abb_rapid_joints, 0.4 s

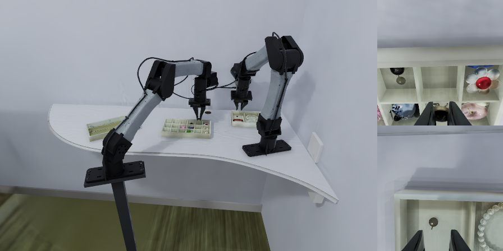R joints 2 85 51 -39 6 20, 302 -318 58, 28 -10 -96, -32 -95 1, 20. L joints -56 144 137 -87 3 -37, 251 -82 55, -9 5 -99, -33 -94 -1, 12. Camera -669 202 561, 84 -21 -50, -24 -97 0
T_ROB_R: MoveAbsJ [1.7,85.3,51.0,-39.5,6.2,19.6], vmax, fine, tool0;
T_ROB_R: g_MoveTo 20.4;
T_ROB_L: MoveAbsJ [-56.3,144.5,136.5,-87.3,3.2,-36.7], vmax, fine, tool0;
T_ROB_L: g_MoveTo 12.2;

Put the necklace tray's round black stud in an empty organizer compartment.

T_ROB_R: g_MoveTo 20.0;
T_ROB_L: MoveAbsJ [-56.2,144.3,135.2,-85.9,3.0,-36.5], vmax, fine, tool0;
T_ROB_L: g_MoveTo 6.7;
